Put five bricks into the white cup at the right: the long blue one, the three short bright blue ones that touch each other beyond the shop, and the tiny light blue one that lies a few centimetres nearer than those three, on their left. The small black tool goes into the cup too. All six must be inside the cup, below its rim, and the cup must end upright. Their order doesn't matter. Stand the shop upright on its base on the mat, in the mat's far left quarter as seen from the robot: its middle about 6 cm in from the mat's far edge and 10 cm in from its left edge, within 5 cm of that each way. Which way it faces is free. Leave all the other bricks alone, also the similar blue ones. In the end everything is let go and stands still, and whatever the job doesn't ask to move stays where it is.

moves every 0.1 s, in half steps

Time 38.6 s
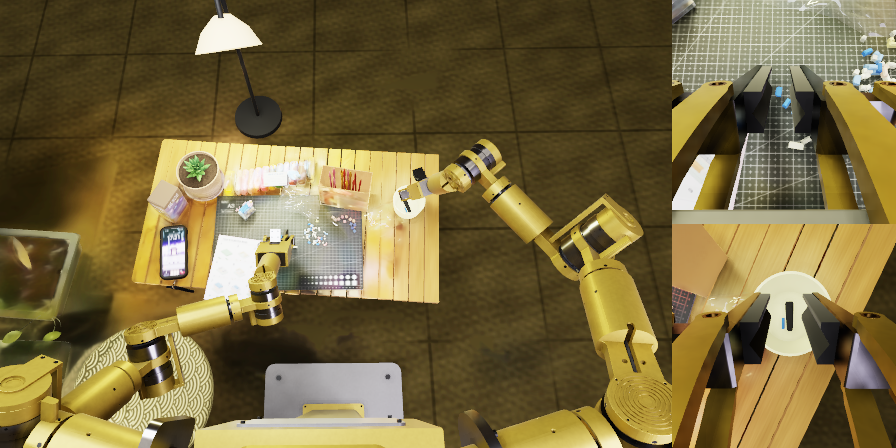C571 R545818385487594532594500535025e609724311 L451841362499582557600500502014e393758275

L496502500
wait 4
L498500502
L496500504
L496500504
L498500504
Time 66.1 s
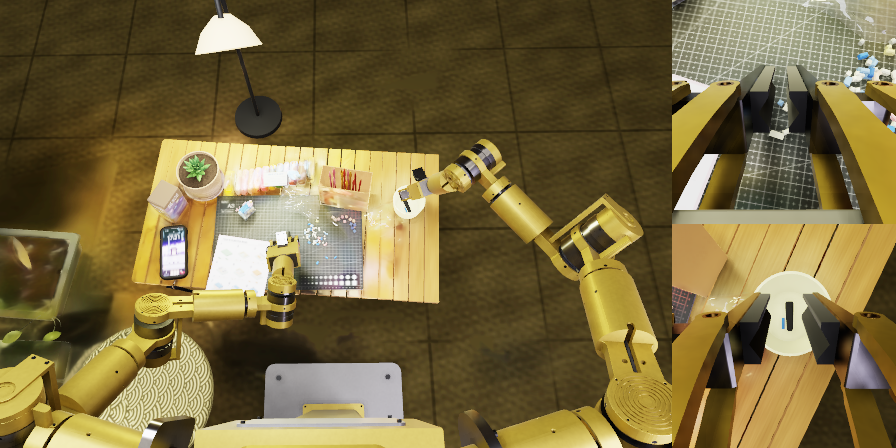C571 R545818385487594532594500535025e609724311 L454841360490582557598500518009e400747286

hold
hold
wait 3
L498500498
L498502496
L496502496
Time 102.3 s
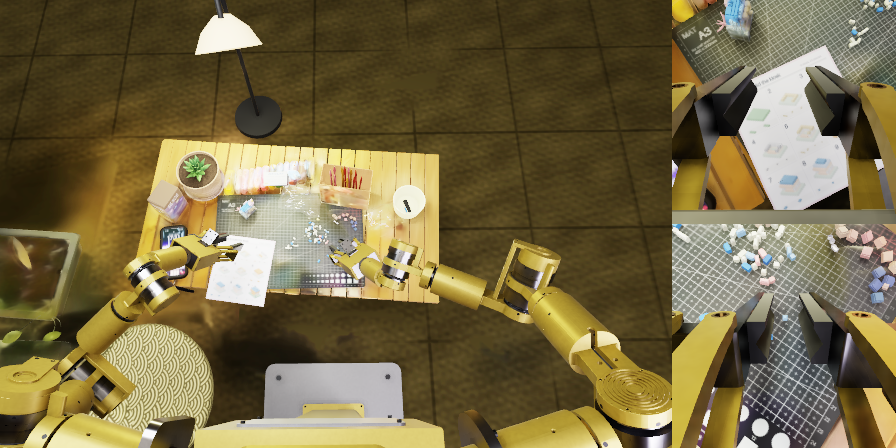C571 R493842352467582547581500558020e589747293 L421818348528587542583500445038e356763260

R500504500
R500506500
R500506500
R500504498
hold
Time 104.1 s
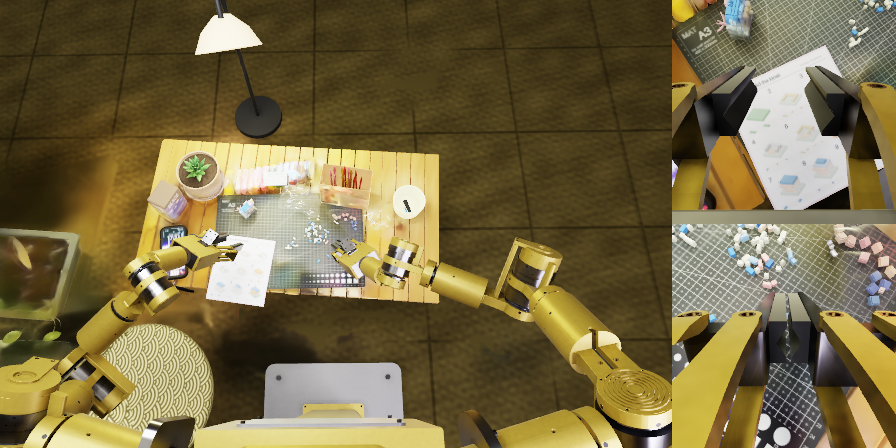C571 R492839352467582546581500559002e589746294 L421818348528587542583500445038e356763260

R500470502
R500474502
R500474502
R498470502
R498470502
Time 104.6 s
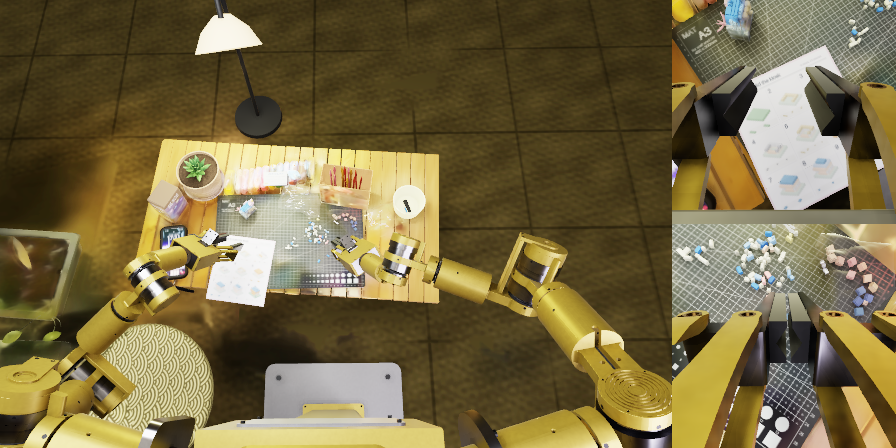C571 R492832352467582546581500559002e590744296 L421818348528587542583500445038e356763260

R500470502
R500470502
R500474502
R498486502
R500496502
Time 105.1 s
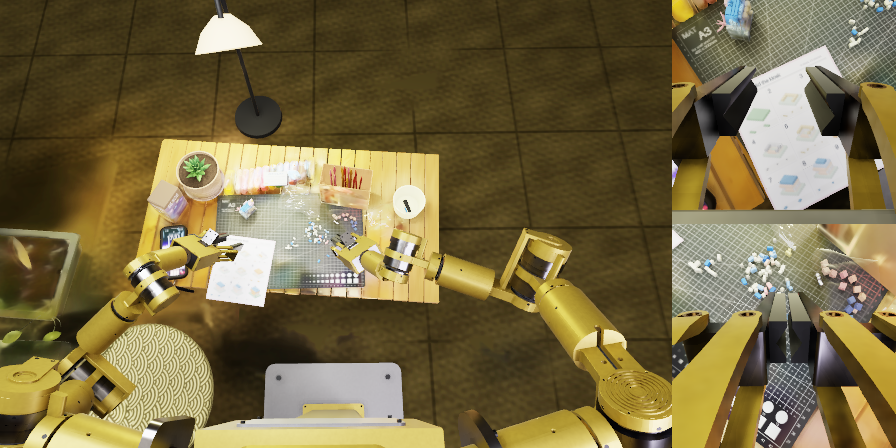C571 R492827352466582546581500559002e592742298 L421818348528587542583500445038e356763260

hold
hold
R531506524498504498498e514496507
R612514580492514492498e551480523
R699512639489528487498e590458539
R741490663488536491498e610444540
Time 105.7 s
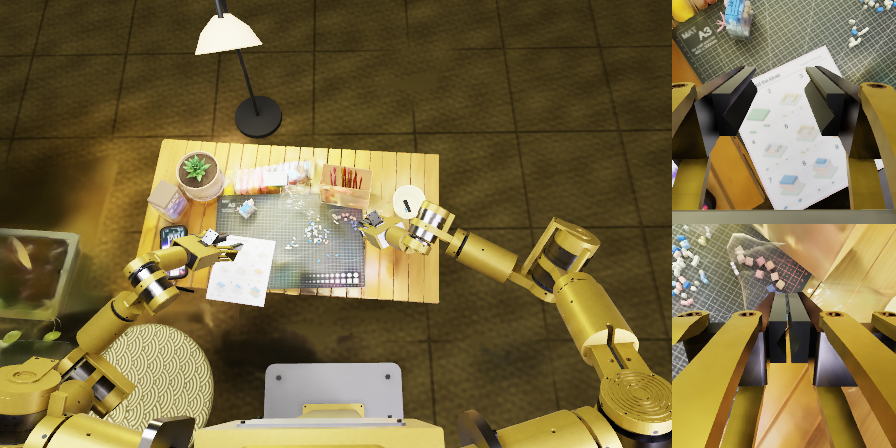C571 R519829370476587544587499549002e602737303 L421818348528587542583500445038e356763260

R730466653492534496498e608442532
R659464605496524500498e573458516
R572480546500510500498e532482506
R517494513
hold
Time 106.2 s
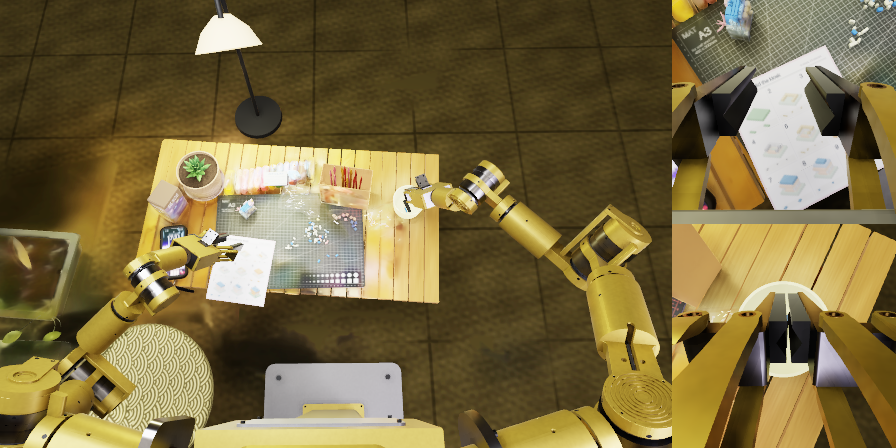C571 R546823388483588544593500536002e616730306 L421818348528587542583500445038e356763260

hold
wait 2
R500528502e490510495
R500580502e475528487
R502592496e473532484
R503554490e482518491
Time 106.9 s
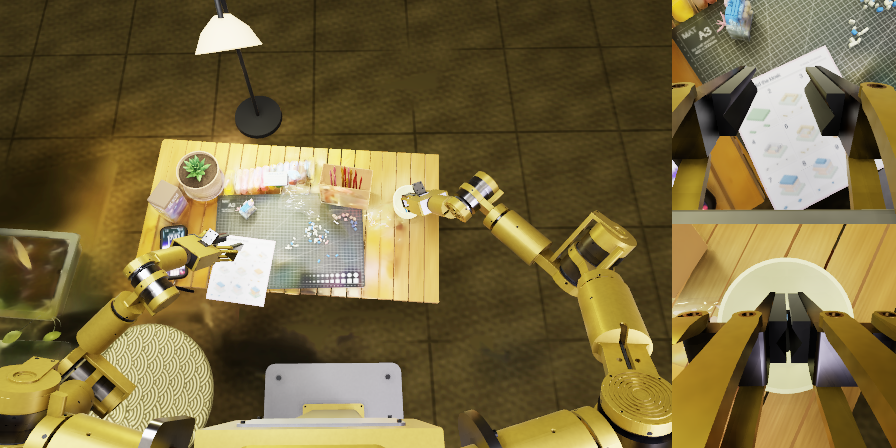C571 R546836388483588544593500536002e613734304 L421818348528587542583500445038e356763260

R500514494
hold
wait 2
R500488500500500500524
R500476500500500500524
R498470502500500500519
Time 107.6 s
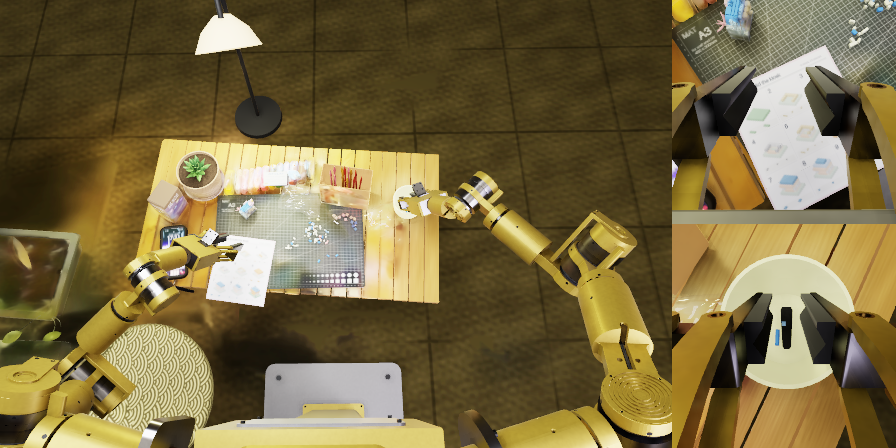C571 R545834387483588544593500537023e613733305 L421818348528587542583500445038e356763260

R502470502
R500470502
R502472504
R500470504
R500480502
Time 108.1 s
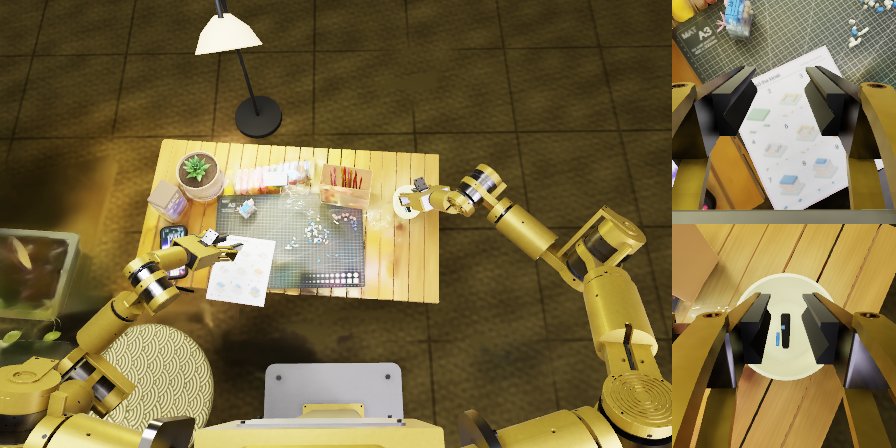C571 R545827388483588544593500537025e615730306 L421818348528587542583500445038e356763260

R500480502
R502474500
R500470502
R500470502
R500470502
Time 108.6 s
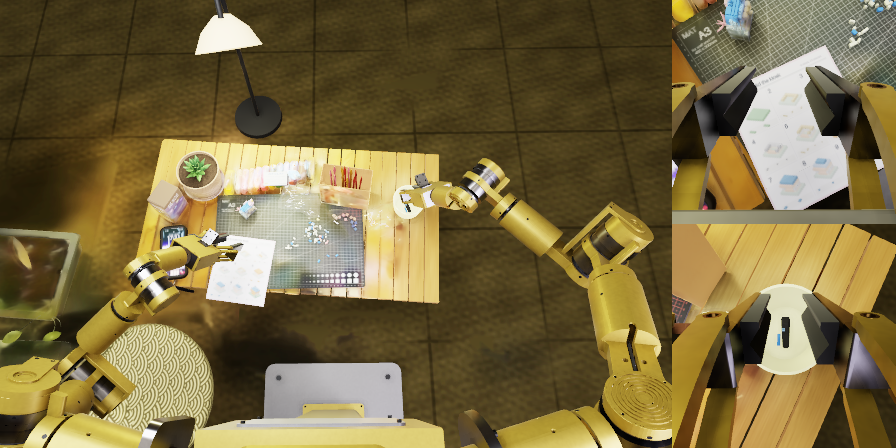C571 R545820387483588544593500537025e617728307 L421818348528587542583500445038e356763260

R502470504
R502470504
R500480502
R500492502
hold
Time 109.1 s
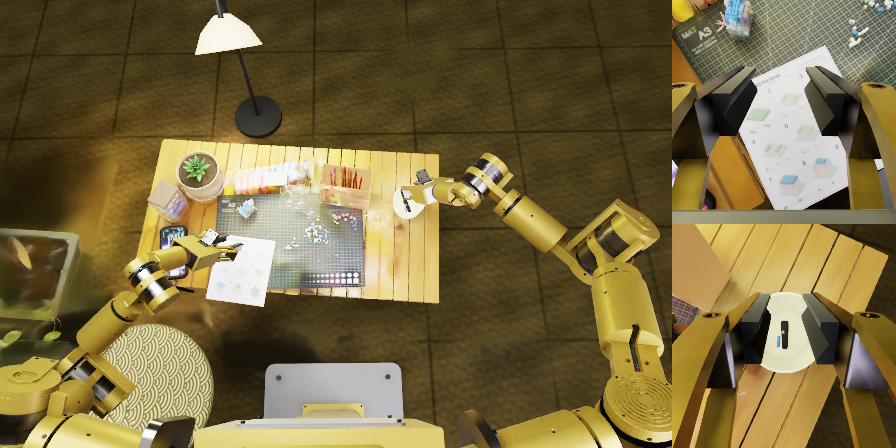C571 R545816388483588544593500537025e617726308 L421818348528587542583500445038e356763260

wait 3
R488510491e492506498
R454538469502494498500e472524492
R407570435504486496500e445546483
R367588401504480498500e424562470
R337588375506476504500e414570457
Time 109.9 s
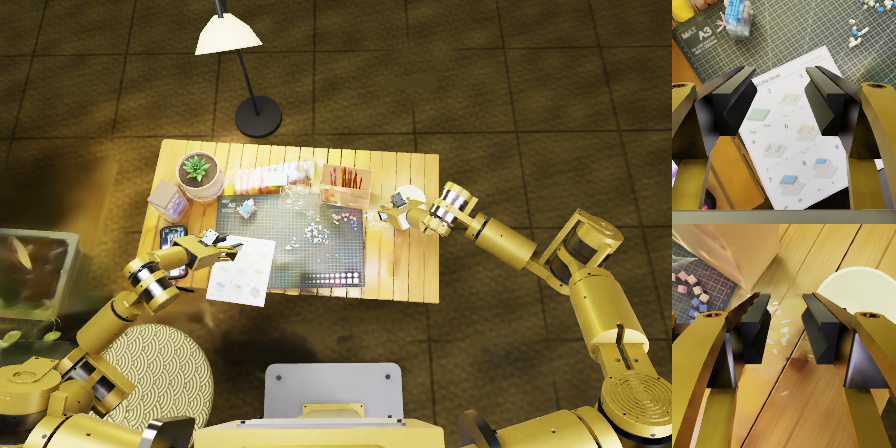C571 R526830375480586547589496545025e606735304 L421818348528587542583500445038e356763260

R323574358508476508500e413568449
R330552357505476510500e417558445
R355530374503480510500e430544452
R408514415502488508500e456526468
R460506462500494504500e483510485
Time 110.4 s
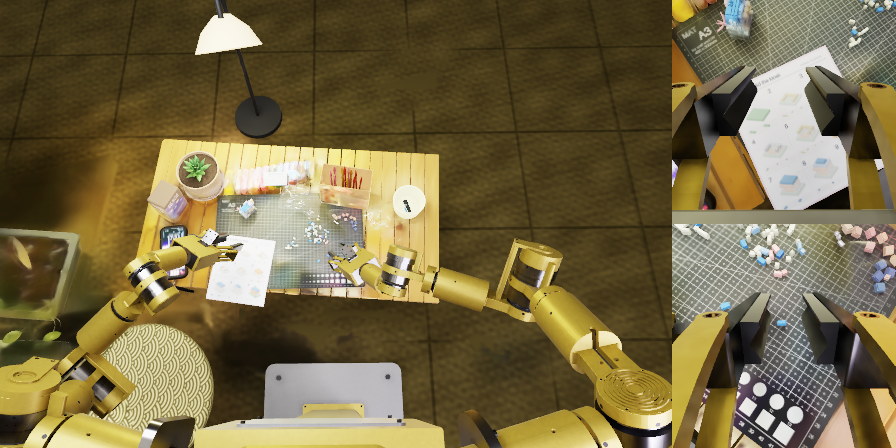C571 R492839347466582546581500558025e590746293 L421818348528587542583500445038e356763260

R492502492
hold
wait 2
R500504500
R500506500
R500508500
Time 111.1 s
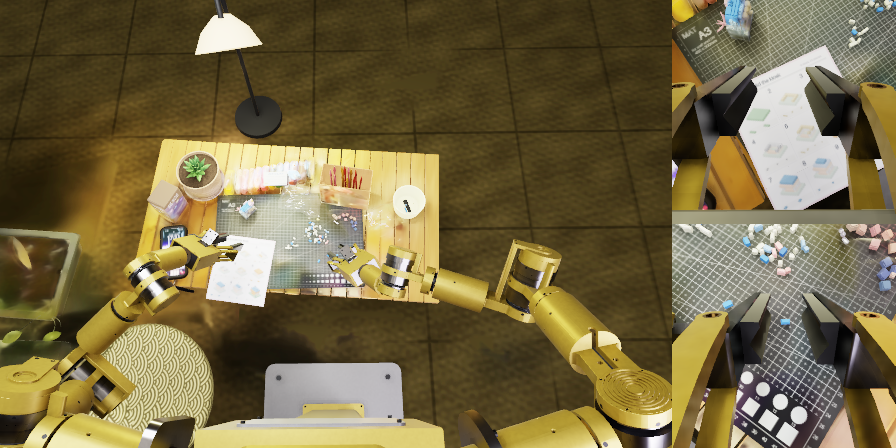C571 R492840347466582546581500558025e590747293 L421818348528587542583500445038e356763260

R500506500
R500506500
R500506500
R500506500
R500504500
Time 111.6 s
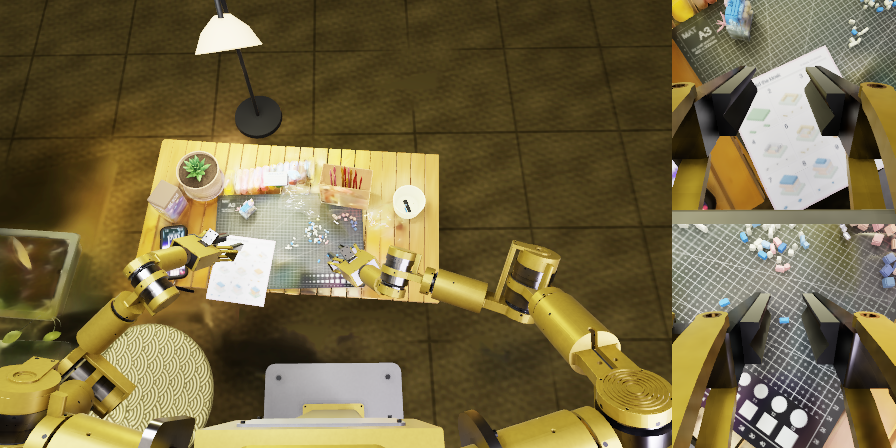C571 R492841347466582546581501558025e589747293 L421818348528587542583500445038e356763260

hold
R500504500
R500506500
R500504500
R500504500
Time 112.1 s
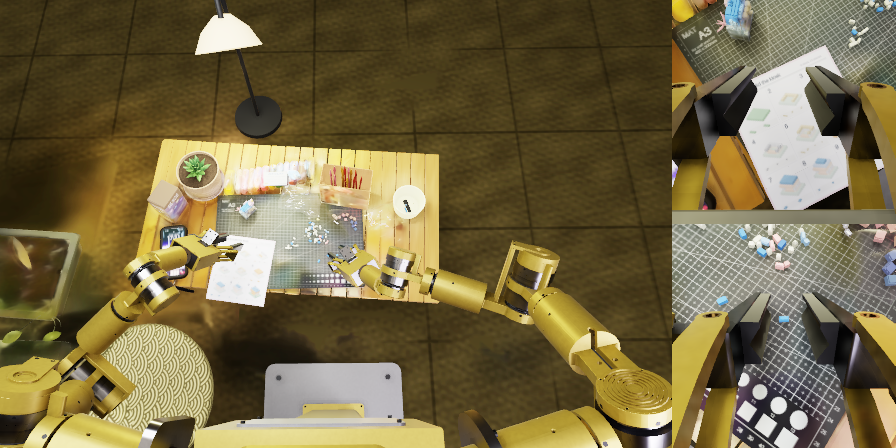C571 R492842347466582546581500558025e589747292 L421818348528587542583500445038e356763260

R500506500
R500506498
R500504498
hold
hold
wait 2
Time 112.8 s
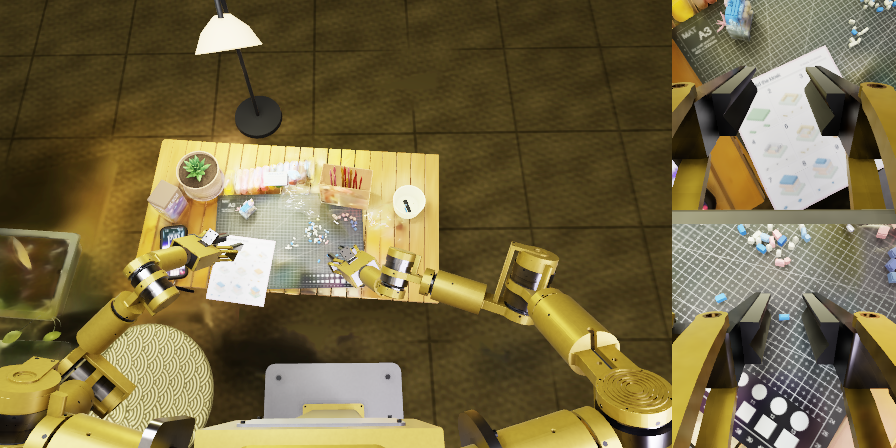C571 R492843347466582546581500558025e589748292 L421818348528587542583500445038e356763260

R500500500500500500482
R500500500500500500482
R500500500500500500490
hold
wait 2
R500488500
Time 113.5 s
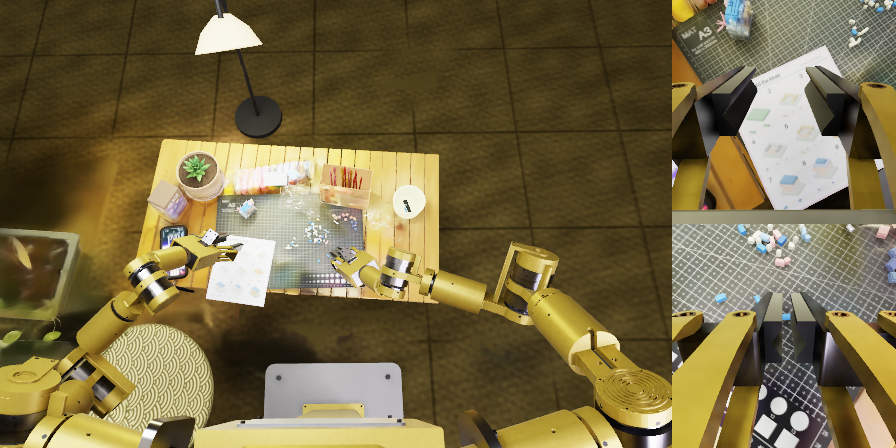C571 R492843347466582546581500558006e589747292 L421818348528587542583500445038e356763260

R500476500
R500472502
R500470502
R500474502
R500486504
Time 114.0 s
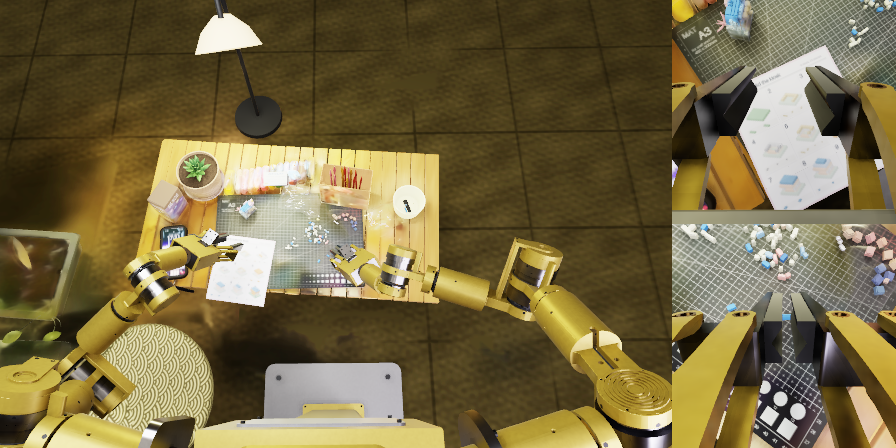C571 R492837347466582546581500559006e590746294 L421818348528587542583500445038e356763260

R500496502
hold
hold
R527500521500504496500e512494509
R594494575496512492500e542476530
R667476631491522487500e581452550
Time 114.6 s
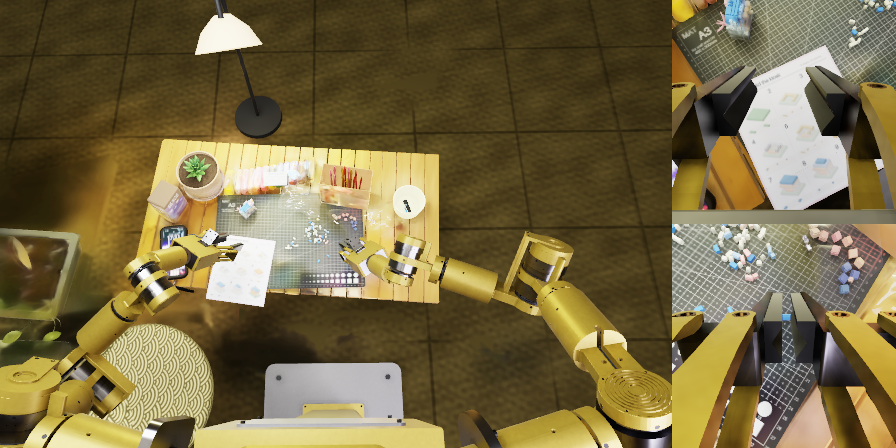C571 R504836355472585545584499555006e596742298 L421818348528587542583500445038e356763260

R711448664489530489500e603432558
R713418666492530496500e611422552
R681408638496526500500e598428535
R617430587498518502500e563452519
R552468539500508500500e528478508
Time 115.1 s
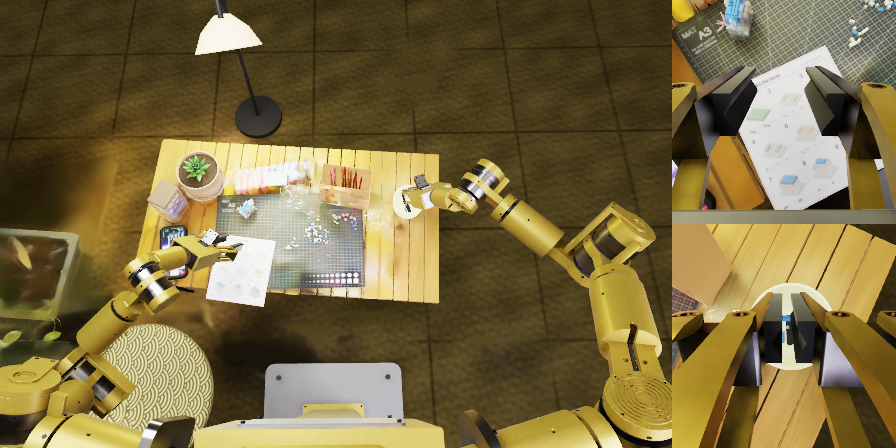C571 R545819387483588544593500536006e617728307 L421818348528587542583500445038e356763260

R513492511
hold
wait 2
R498538502e492516494
R500608500e475544479
R503628488e471550474
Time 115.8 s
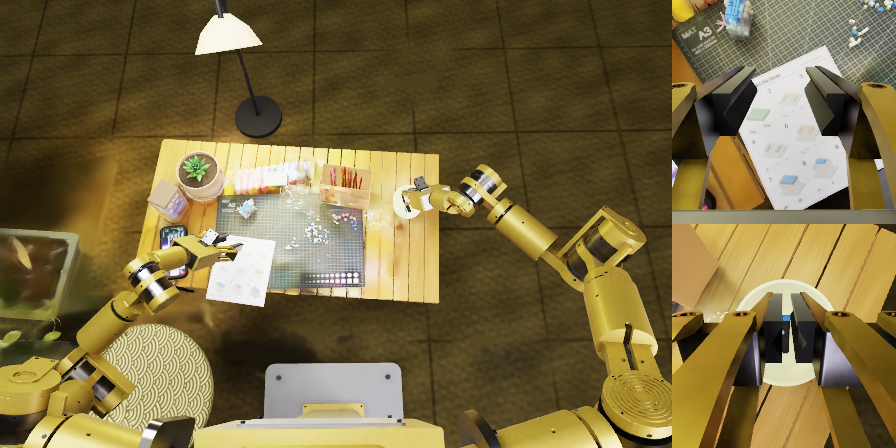C571 R545831388483588545593500536006e615731306 L421818348528587542583500445038e356763260

R501570482e487526485
R499518490
R500502500
hold
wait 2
R500488500500500500520
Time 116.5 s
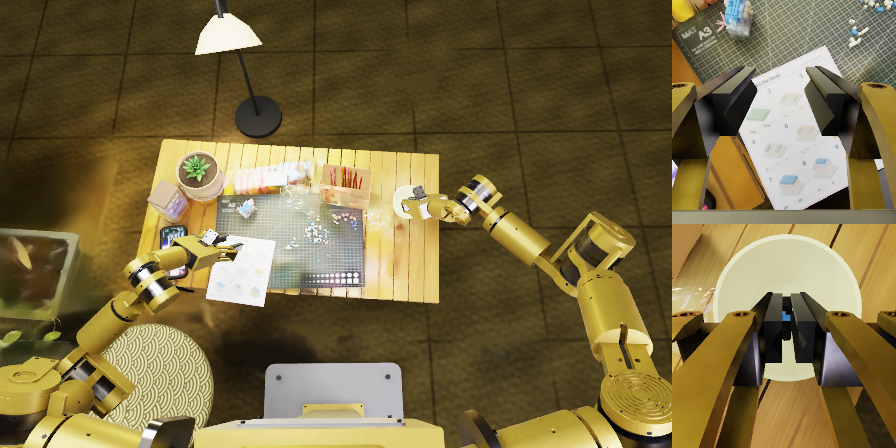C571 R546837386483589544593500536009e613734304 L421818348528587542583500445038e356763260

R500476500500500500520
R500470502500500502514
R502470502
R502470502
R500472502
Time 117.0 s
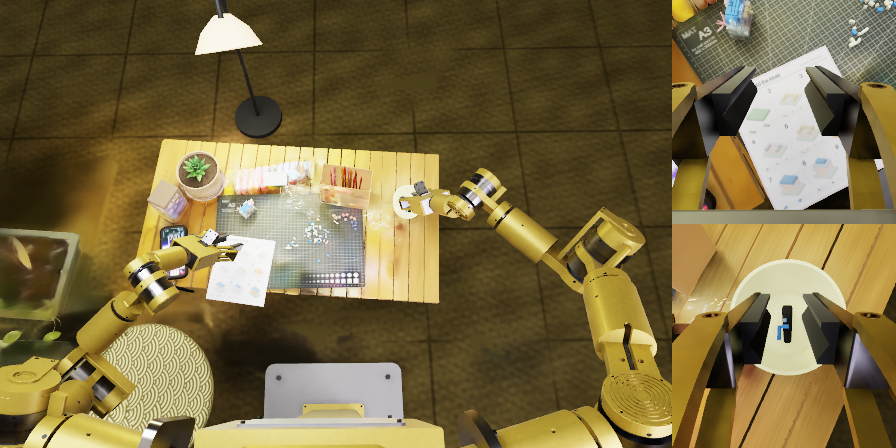C571 R546830386483588544593500536025e616731305 L421818348528587542583500445038e356763260

R500472504
R502470502
R502470502
R500470504
R500470502
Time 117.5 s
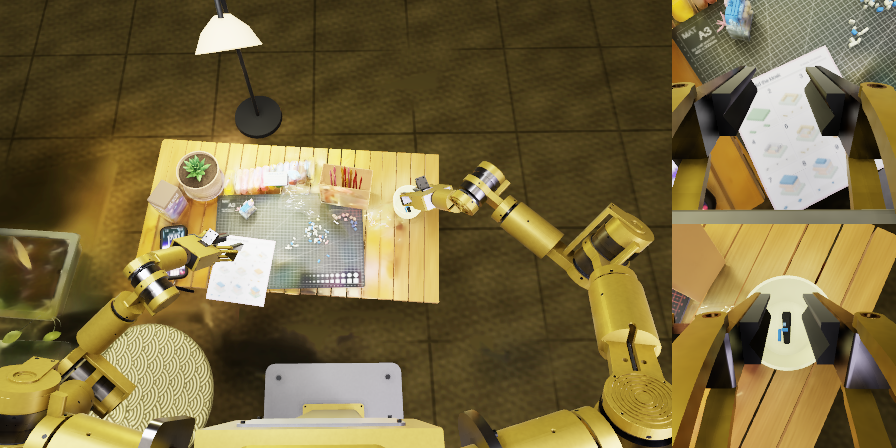C571 R546822386483588544593500536025e617728307 L421818348528587542583500445038e356763260

R500472502
R500484502
R500496502
hold
hold
R471514488502492500500e486508499
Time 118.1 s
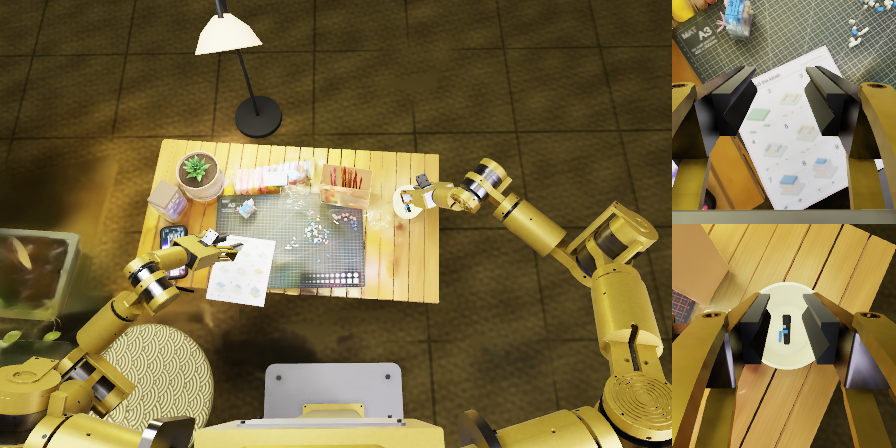C571 R545820386482588544593500537025e616728307 L421818348528587542583500445038e356763260

R393546450504474500500e450530491
R305580395504452502500e409552481
R242592340506436506500e382564466
R336550389502460506500e425538476
R346536379502462508500e430534470
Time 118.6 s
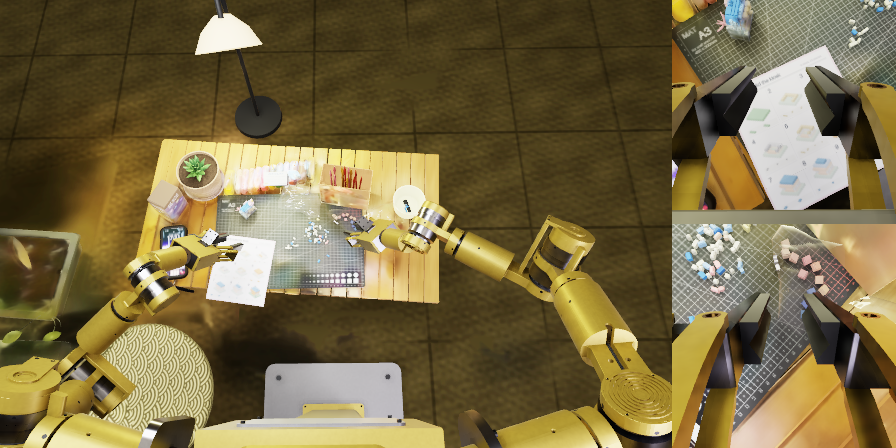C571 R501835361463585538571500570025e598738302 L421818348528587542583500445038e356763260

R319534360509454511500e416536459
R351522372506464508500e430528464
R437508438500486504500e467512482
R485500485
hold
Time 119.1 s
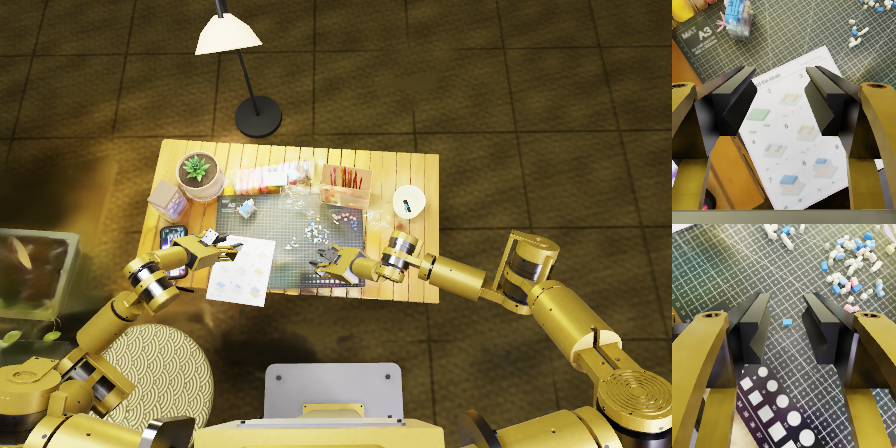C571 R478839342452582532556500583025e587742297 L421818348528587542583500445038e356763260

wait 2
R500504500500496500500
R500508500500492500500
R504508504500492500500
R504506504500494498500
R504506504500496500500
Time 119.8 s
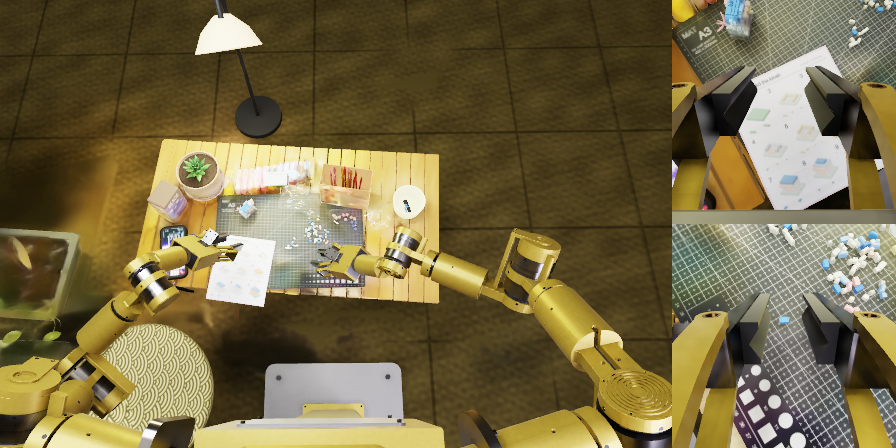C571 R478840342450582529551500586025e588742297 L421818348528587542583500445038e356763260

R500504502500494500500
R502506500
R500504502
R500504500
R500504498
